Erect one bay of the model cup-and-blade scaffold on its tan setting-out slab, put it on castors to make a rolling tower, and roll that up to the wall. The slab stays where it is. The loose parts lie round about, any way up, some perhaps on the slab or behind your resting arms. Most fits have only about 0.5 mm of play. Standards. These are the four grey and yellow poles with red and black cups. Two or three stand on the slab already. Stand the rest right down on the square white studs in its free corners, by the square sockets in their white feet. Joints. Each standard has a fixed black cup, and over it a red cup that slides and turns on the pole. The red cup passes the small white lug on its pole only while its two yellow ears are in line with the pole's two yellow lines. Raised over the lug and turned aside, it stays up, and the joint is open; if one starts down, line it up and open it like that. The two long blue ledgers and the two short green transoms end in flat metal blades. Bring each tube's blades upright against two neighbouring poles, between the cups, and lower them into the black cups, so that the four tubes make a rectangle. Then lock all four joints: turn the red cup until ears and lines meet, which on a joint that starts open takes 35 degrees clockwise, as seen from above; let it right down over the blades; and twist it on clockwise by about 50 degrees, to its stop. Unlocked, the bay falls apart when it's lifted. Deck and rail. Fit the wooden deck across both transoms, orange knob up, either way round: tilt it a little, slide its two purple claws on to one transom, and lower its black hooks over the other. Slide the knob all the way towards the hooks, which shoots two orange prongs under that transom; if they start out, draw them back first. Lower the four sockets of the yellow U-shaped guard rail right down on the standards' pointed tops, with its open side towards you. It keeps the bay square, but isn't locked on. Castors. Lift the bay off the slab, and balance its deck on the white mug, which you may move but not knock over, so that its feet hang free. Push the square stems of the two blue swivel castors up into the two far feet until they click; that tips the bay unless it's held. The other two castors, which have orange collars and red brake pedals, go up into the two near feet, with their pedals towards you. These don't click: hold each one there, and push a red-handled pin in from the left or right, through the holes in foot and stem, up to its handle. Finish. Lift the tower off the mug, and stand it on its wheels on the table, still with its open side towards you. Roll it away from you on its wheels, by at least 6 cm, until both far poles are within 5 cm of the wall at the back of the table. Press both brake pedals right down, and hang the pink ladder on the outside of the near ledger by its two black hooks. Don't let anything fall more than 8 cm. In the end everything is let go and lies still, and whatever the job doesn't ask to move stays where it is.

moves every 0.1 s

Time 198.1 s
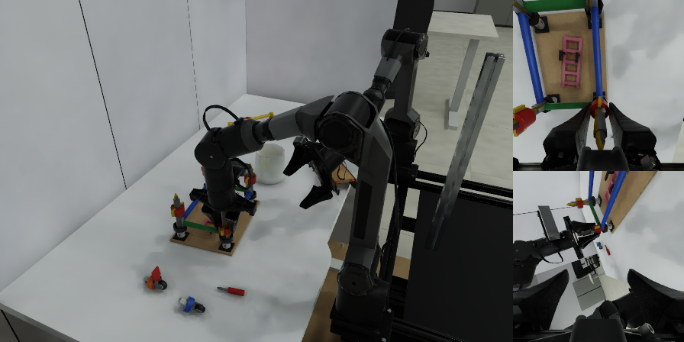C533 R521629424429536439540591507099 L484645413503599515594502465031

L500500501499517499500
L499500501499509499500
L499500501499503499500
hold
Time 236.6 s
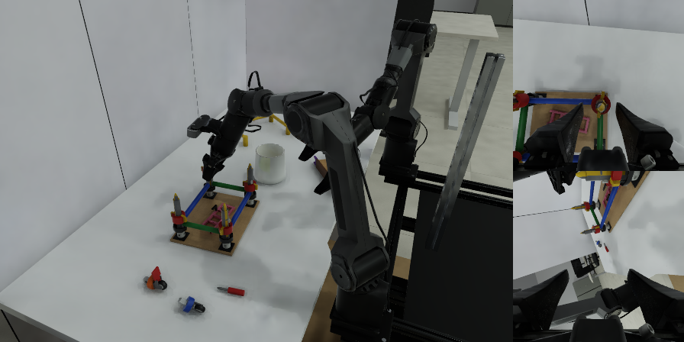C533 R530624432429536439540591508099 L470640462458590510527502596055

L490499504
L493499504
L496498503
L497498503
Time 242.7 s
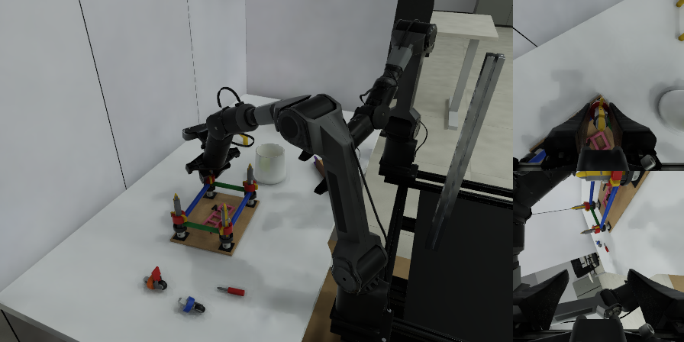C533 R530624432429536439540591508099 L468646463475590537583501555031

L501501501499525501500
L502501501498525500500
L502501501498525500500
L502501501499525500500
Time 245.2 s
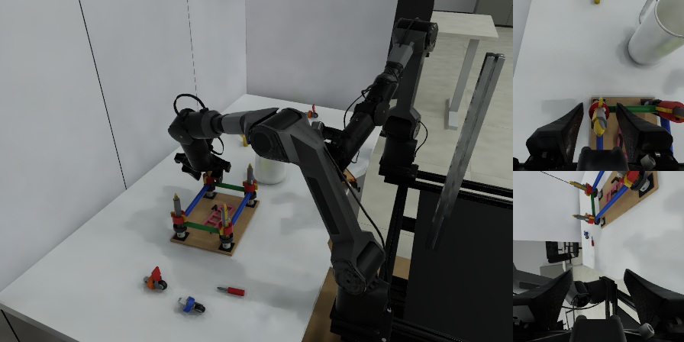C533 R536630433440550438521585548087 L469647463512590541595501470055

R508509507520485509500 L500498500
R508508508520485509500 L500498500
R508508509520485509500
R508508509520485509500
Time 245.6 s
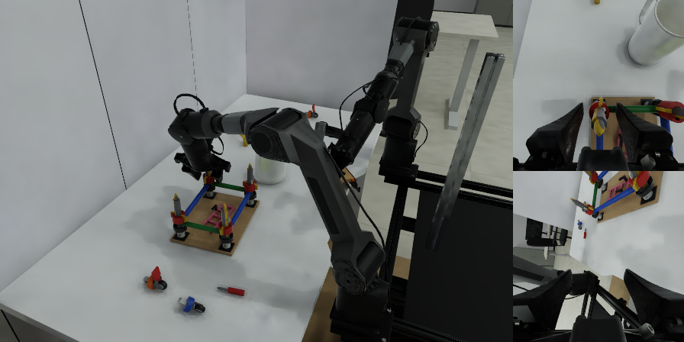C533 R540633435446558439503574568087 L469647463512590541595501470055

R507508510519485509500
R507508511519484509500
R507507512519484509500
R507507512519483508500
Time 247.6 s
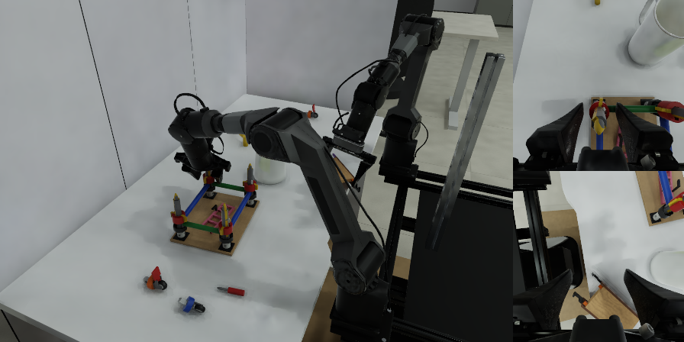C533 R553644461469592474415486551087 L469646463512590541596501470055

R502498523517481503500
R503498523517481502500
R503497524517481502500
R503497525517481502500
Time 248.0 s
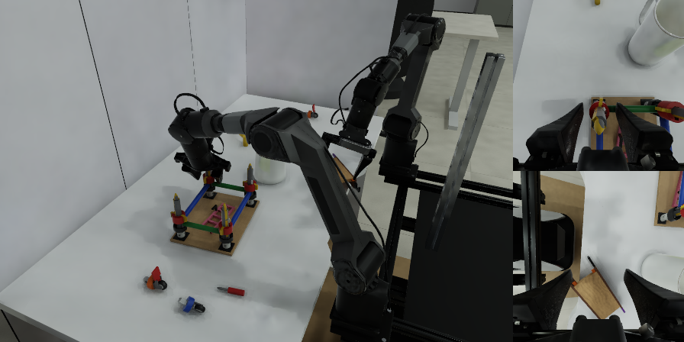C533 R554644468472595485406477527087 L469646463512590541596501470055

R503496526517482501500
R503496526517482500500
R503496525516483499500
R502495522514485499500
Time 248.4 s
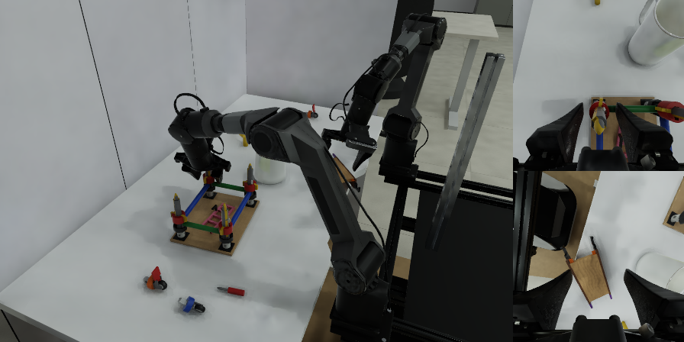C533 R556644476475597497403475502087 L469646463512590541596501470055

R501495519512487499500
R500496512508492500500
R499496510506494500500
R499496509505495500500
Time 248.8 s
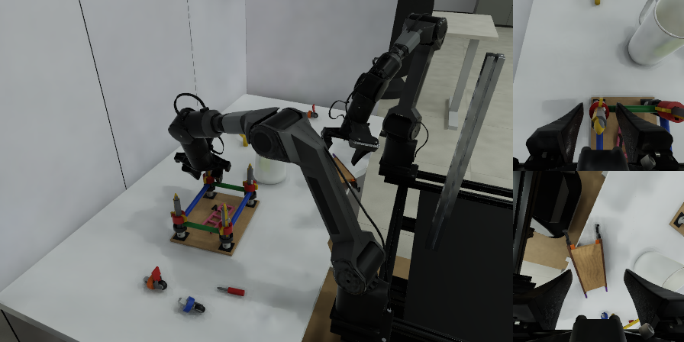C533 R556643480475597503403476491087 L469646463512590541596501470055

R500495510506494499500
R501495510506494499500
R501496510506494499500
R500496510505495499500
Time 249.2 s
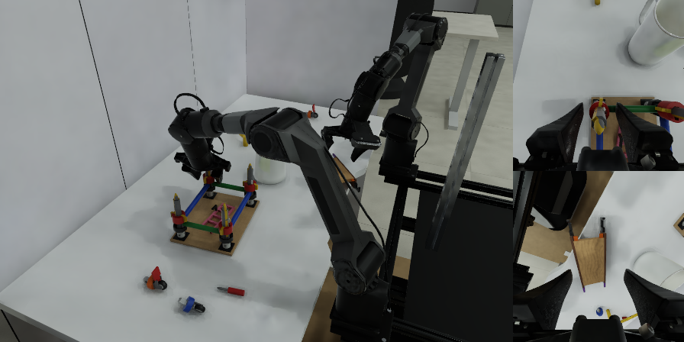C533 R557642483476597507404478481087 L469646463512590541596501470055

R499496507504497500500
R499497504
R499497502
R499497501
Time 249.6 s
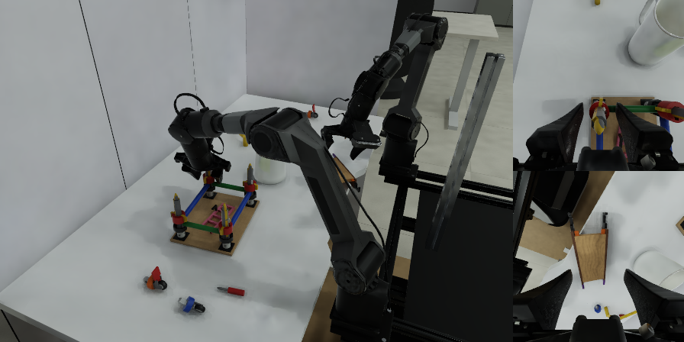C533 R557642484476597509405478479087 L469646463512590541596501470055

R499498501
R499498500
R499498500
hold
hold
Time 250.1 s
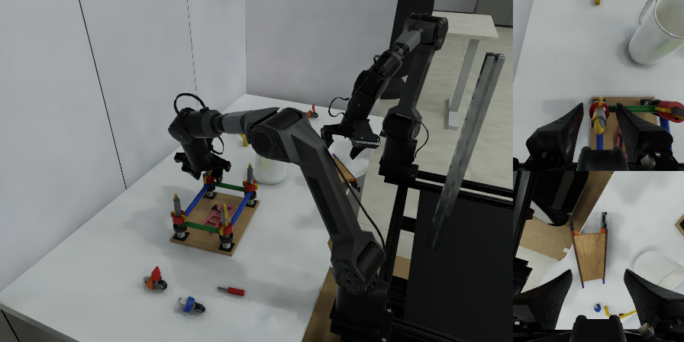C533 R557642484476597510405478479087 L469646463512590541596501470055

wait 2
R500511503503500493500
R501521506507500487500
R501531508509500483500
R503535508509500483500
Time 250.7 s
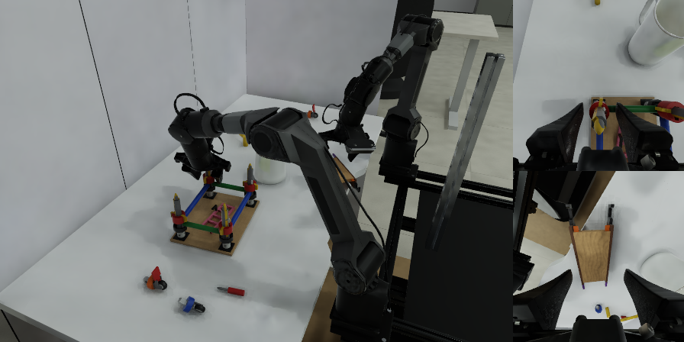C533 R556647486487598517403491477087 L469646463512590541596501470055

R502533507506500488500
R502529506503500493500
R501520503
R502513501
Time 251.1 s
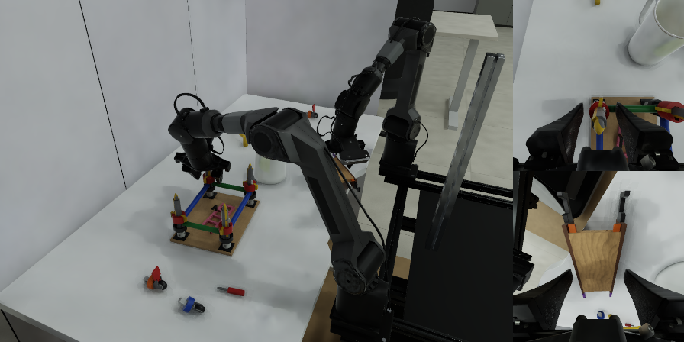C533 R556654488494598520403499478087 L469646463512590541596501470055

R502508501
R503506501
R503506501501500498491
R503506502501500498491
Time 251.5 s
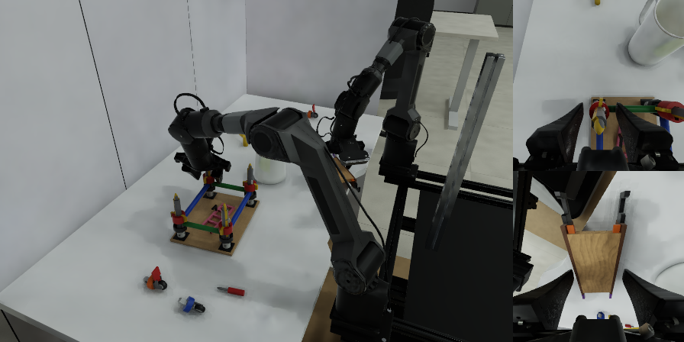C533 R556655488494598521403499478081 L469646463512590541596501470055

R503505501500500499482
R502503501500500499482
R501502500500500500482
R500501500500500500482
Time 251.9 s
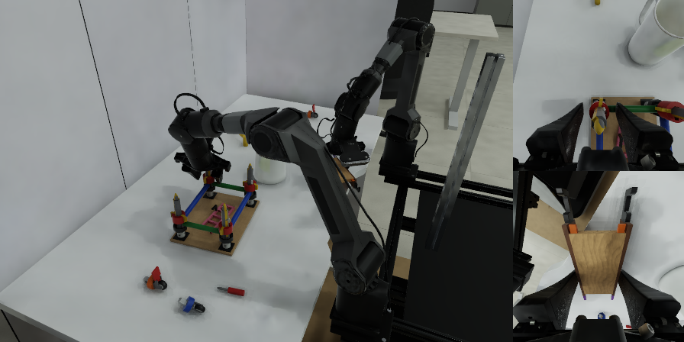C533 R557656488495598521403500477066 L469646463512590541596501470055

R500501500500500500491
R500501500500500500491
R500489499499500502491
R501477498497499504490
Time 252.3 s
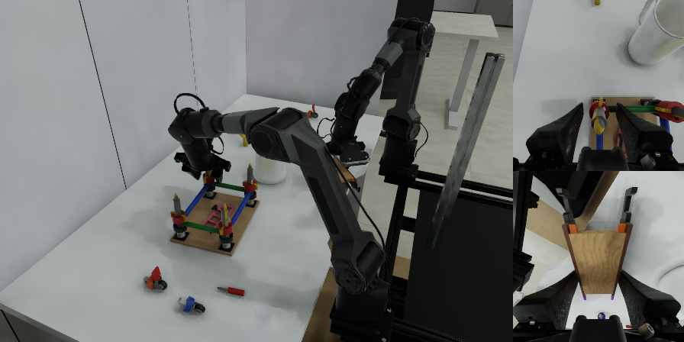C533 R556655488494598521403499477066 L469646463512590541596501470055

R500468497494499510490
R500462497492500515490
R501473497494500511490
R501485499498501506490
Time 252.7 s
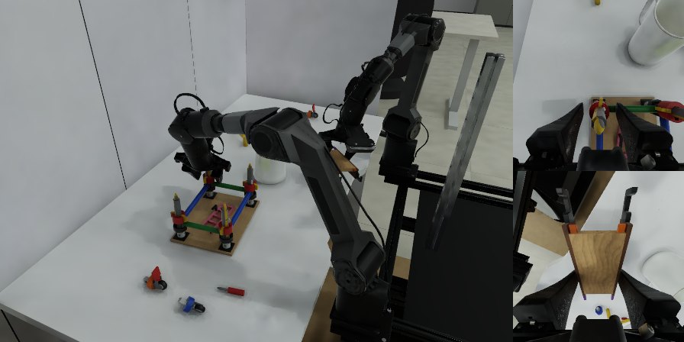C533 R556647487483598513404486477066 L469646463512590541596501470055

R500492500
R501494501
R501494501
R500494500
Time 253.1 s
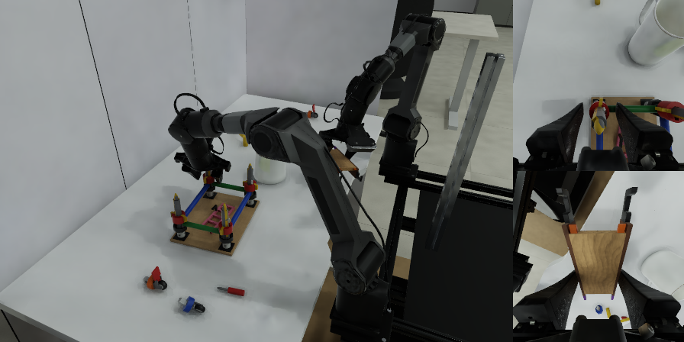C533 R556646487482597514404486478066 L469646463512590541596501470055

R500495500
R500497500
R499497499
R499498499
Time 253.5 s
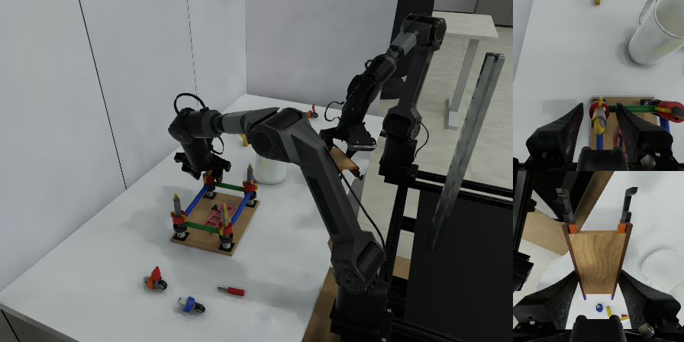C533 R557645488482597514404485478066 L469646463512590541596501470055

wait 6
R495483502495500507490 L505476503506497498500
R490467503491500514490 L510453506512494496500
R487455504488500519490 L514434509517492494500
R485452505488500520490 L516428509519491493500
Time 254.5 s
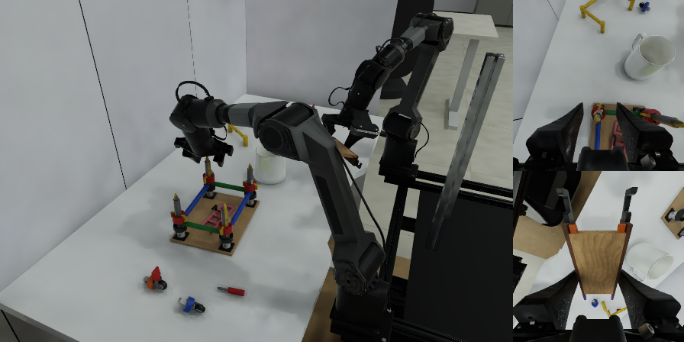C533 R555636488470595506406472480066 L470635465510585552597503476055

R485451505488500521490 L518429509519491492500
R484450504487500521490 L519430509519492492500
R482451504487500522490 L520434509518491490500
R481451504487500522490 L520437509518491488500
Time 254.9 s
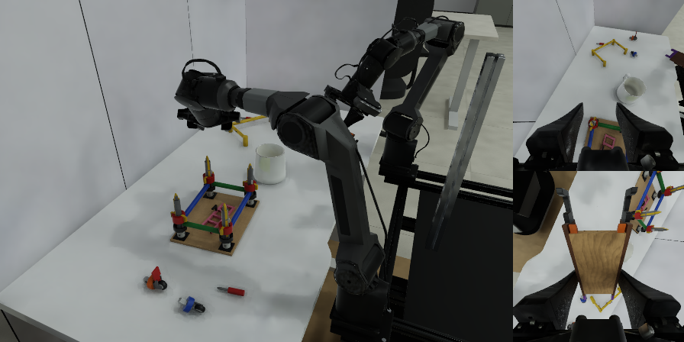C533 R550619490447584493416446488066 L476608469508569572600499490055

R474459505488502523490 L521451510515492484500
R469467506489504523490 L522464512513493480500
R462478509490505523490 L522477512510494477500
R459487512491506523490 L520485511508494475500
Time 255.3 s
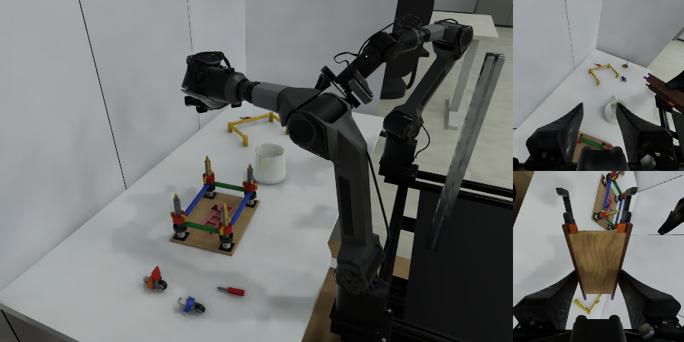C533 R540609493428568487432427499066 L481596473512555582598479499055

R460492512490505523490 L521490511507495475500
R462493511489504524490 L522492511507496475500
R468495508488500523490 L522493512506496475530
R474497506487497522490 L521495512506496475530
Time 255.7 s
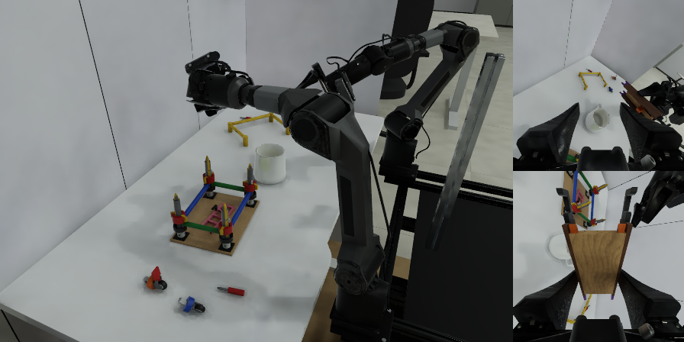C533 R529607498412546485453412510066 L487594476520545587588453504076

R482497503487495520490 L520496512505496475517
R491498499489494513490 L514497508504498483500
R497500494487491512490 L513497509504497484500
R499503492484489510490 L514498510504496482500
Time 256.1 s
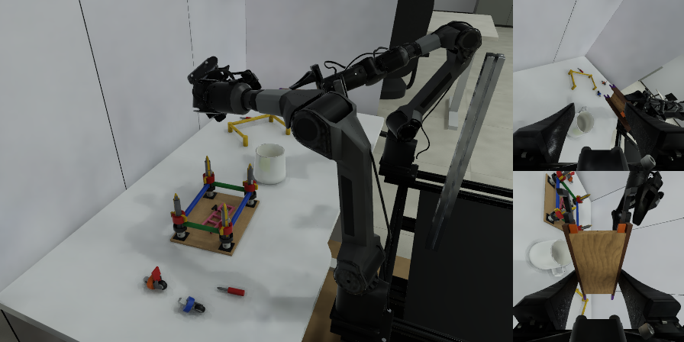C533 R526607499407528475467407519066 L492594478525536590575434505085

R499504493480488510490 L517499511503495478500
R485501499476492508490 L517499512502494476500
R473498505475495507490 L517499511501493476500
R477496506481499505490 L516501511500493476500
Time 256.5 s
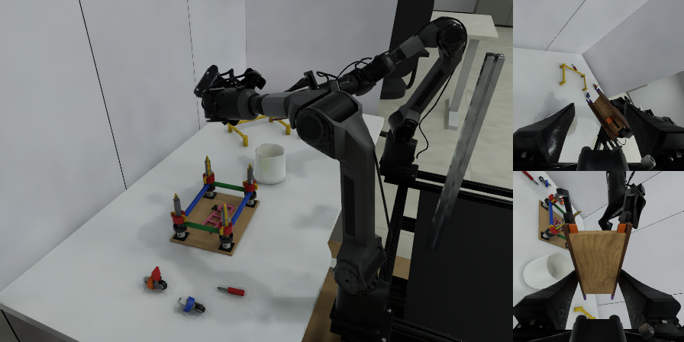C533 R521609498408515463471411536066 L496595482525528593554417510085

R487493506488500504490 L516502511499493476500
R494493504494501503490 L515504511497493476500
R497495503496501502490 L515505510496493476500
R497496502497500501490 L514506510494493477500
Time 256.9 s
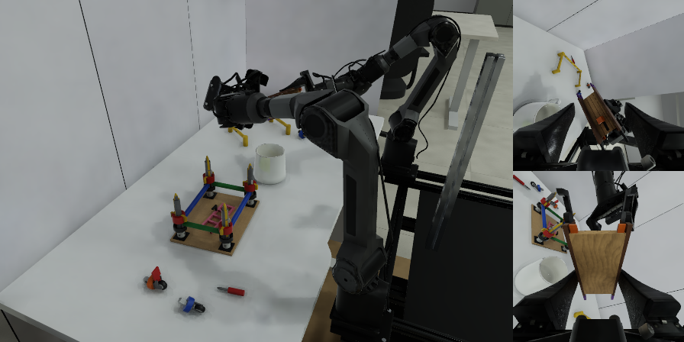C533 R519608499408511462472413541066 L501597485524525594528406518085

R497496502497500501490 L514508509492493478500
R498497502497501501490 L513509509490493479500
L513511508489493479500
L509508505492495487500
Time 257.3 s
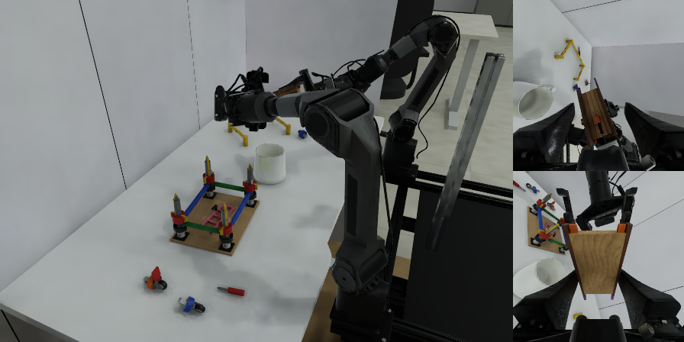C533 R518607500408509463474414544066 L504599487521529593502404529085

L509509504492496489500
L509509504492497490500
L509509505492497489500
L507507503494499493500
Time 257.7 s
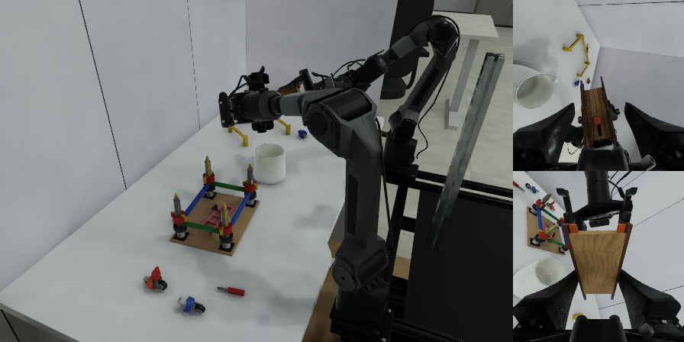C533 R518607500408509463474414544066 L506602488520533592489407536085

L506506504495499494500
L507506504494499493500
L507506505494498492500
L507506506494498492500
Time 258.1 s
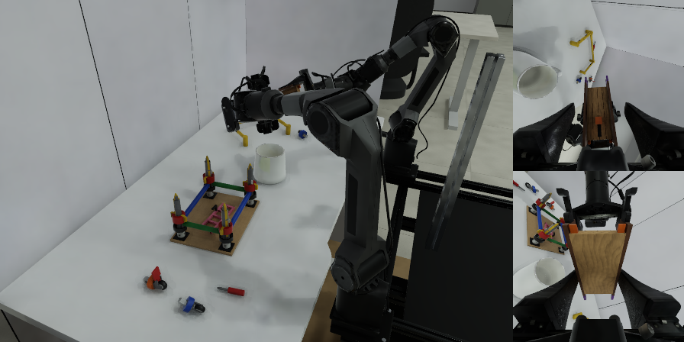C533 R518607500407509463474414544066 L508604489521537591476412541085

L504504505496499496500
L502502504
L501501503
L501501503
